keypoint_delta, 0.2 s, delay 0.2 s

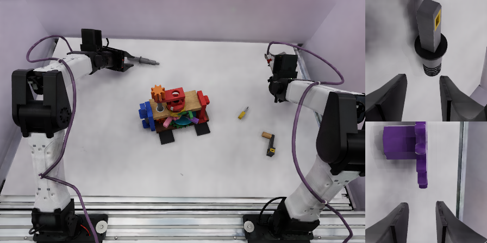R 434 641 454, 57 63 52, 74 -68 1, 22. L -197 656 618, 32 66 68, 18 -75 64, 28. Camera 704, 3 89 46, 100 -3 0

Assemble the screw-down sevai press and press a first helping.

R500500500503497500497504500 L499497503498503498500496504
